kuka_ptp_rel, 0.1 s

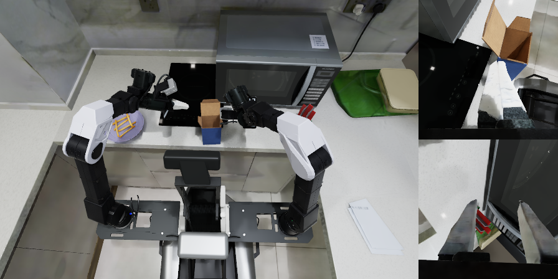R joints 35 110 -79 27 -34 -63, 384 -165 192, 70 -20 -69, 71 6 70, 50. L joints -17 113 -77 9 -49 33, 372 92 219, 24 -83 -50, -96 -28 1, 0. Camera -147 -36 888, 49 3 -87, 4 -100 -2

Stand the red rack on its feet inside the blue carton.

R: PTP_REL {A1 -1.21, A2 -0.02, A3 0.38, A4 -0.52, A5 0.18, A6 3.01}
R: GRIP(50.1)
